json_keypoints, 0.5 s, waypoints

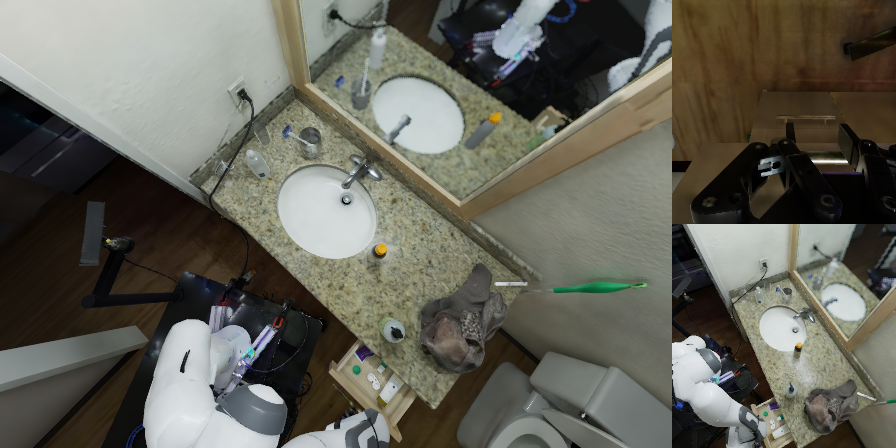R 523 -68 -98, 6 16 -98, -92 38 0, 46. Camera 293 329 1001, -8 22 -97, 94 34 0
{"arm": {"points": [515.7, -87.5, 20.1, 553.8, -80.2, -98.1, 493.0, -55.2, -97.9]}}

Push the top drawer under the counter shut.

{"arm": {"points": [539.0, -32.2, 12.6, 585.5, -5.9, -99.8, 524.2, 19.0, -99.9]}}
